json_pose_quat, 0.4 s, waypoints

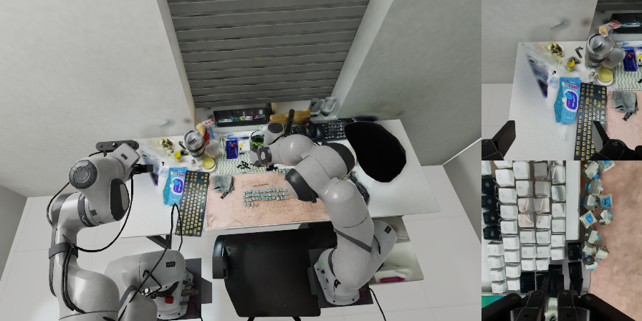R 554 -142 20, 0 0 -100, -100 5 0, 11. L 349 410 458, 48 1 -88, -1 -100 -1, 88. Camera -110 40 1320, 47 -2 -88, -7 -100 -2
{"right": {"position": [0.554, -0.142, 0.020], "rotation": [0.000, -0.691, 0.723, -0.002], "gripper": 0.011}, "left": {"position": [0.349, 0.410, 0.458], "rotation": [0.004, -0.968, 0.004, -0.249], "gripper": 0.088}}

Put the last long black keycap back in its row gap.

{"right": {"position": [0.553, -0.142, 0.019], "rotation": [-0.002, -0.691, 0.723, 0.000], "gripper": 0.025}}
